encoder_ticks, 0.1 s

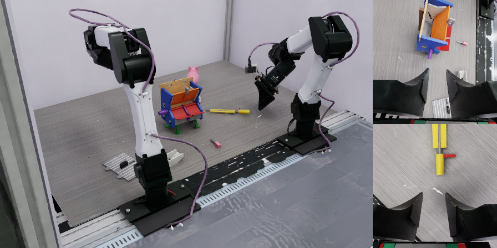R joints -20 71 35 -43 -39 -56, 208 -292 50, 35 53 -77, 67 -71 -18, 43. L joints -7 108 98 -80 58 72, 324 140 199, -9 -85 -53, -96 -6 26, 35. Camera -726 720 745, 71 -50 -50, -58 -82 0
1815,2856,2446,1558,1608,1411,43,1973,3273,3164,1132,2709,2864,35

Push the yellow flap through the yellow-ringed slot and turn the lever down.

1742,2781,2377,1631,1457,1318,42,1973,3273,3164,1132,2709,2864,35
